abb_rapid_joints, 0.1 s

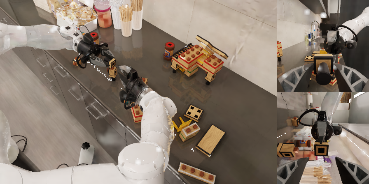R joints -5 -58 -27 -70 -22 -40 -40, 503 63 160, 10 100 0, 2 0 100, 44. L joints 15 -37 9 -64 -90 -21 -70, 507 127 158, 17 -99 -2, -99 -17 2, 30. Camera 133 -458 807, 42 46 -78, 74 -67 0
T_ROB_R: MoveAbsJ [-4.5,-57.6,-26.9,-69.5,-22.0,-40.0,-39.9], vmax, fine, tool0;
T_ROB_R: g_MoveTo 43.7;
T_ROB_L: MoveAbsJ [15.1,-36.8,9.0,-63.6,-90.2,-20.9,-69.6], vmax, fine, tool0;
T_ROB_L: g_MoveTo 30.4;

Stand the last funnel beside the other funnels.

T_ROB_R: g_MoveTo 44.3;
T_ROB_L: MoveAbsJ [15.5,-37.9,8.6,-62.7,-90.7,-21.7,-70.1], vmax, fine, tool0;
T_ROB_L: g_MoveTo 0.0;
